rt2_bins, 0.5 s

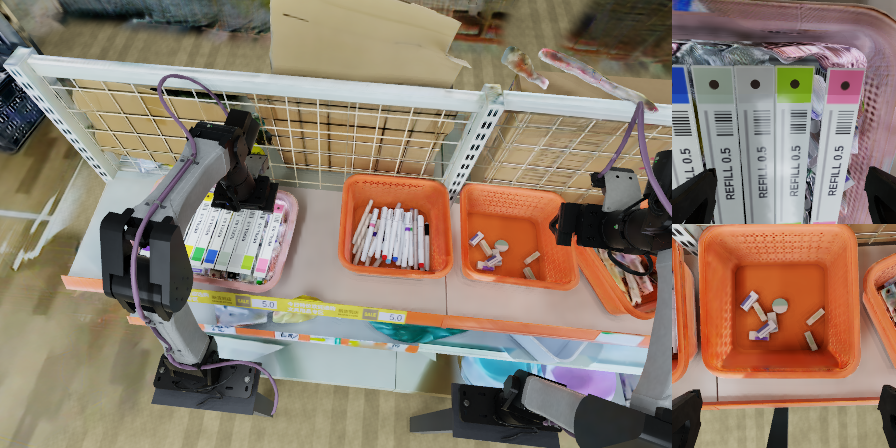R 271 -354 303, 46 1 -89, -1 -100 -2, 90. L 338 259 146, 7 -8 -99, -4 -100 8, 78. Camera -85 47 909, 47 3 -88, 10 -99 2

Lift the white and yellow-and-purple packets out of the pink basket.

0 128 128 128 128 128 128 0 120 186 127 131 136 130 32
